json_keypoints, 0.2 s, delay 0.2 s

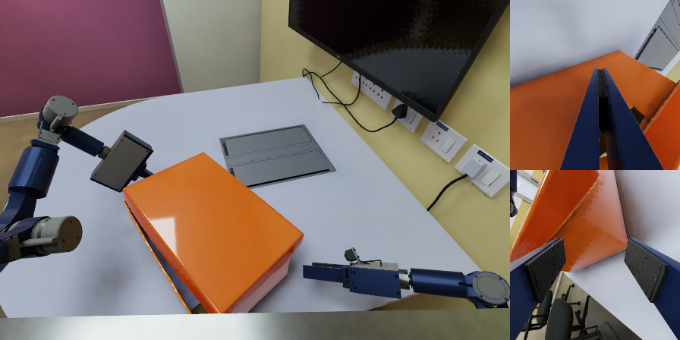R 333 -140 104, 28 87 -41, 40 -49 -77, 60. L 614 278 96, 4 -65 -76, 52 -63 57, 0. Base. Head 0 45. Camera 114 -3 668, 69 -1 -72, -2 -100 0
{"right": {"points": [300.1, -244.3, 153.6, 316.9, -120.3, 135.2, 349.4, -159.9, 73.3]}, "left": {"points": [609.1, 356.3, 186.9, 619.7, 271.9, 101.6, 609.2, 284.6, 90.1]}, "base": [0.0, 0.0, 0.000], "head": [0.000, 0.783]}

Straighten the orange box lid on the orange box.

{"right": {"points": [375.8, -298.0, 165.3, 392.9, -174.0, 146.6, 425.4, -213.7, 85.0]}, "left": {"points": [609.2, 356.4, 186.8, 619.7, 272.1, 101.4, 609.2, 284.7, 90.0]}, "base": [0.0, -0.1, -0.001], "head": [0.002, 0.784]}
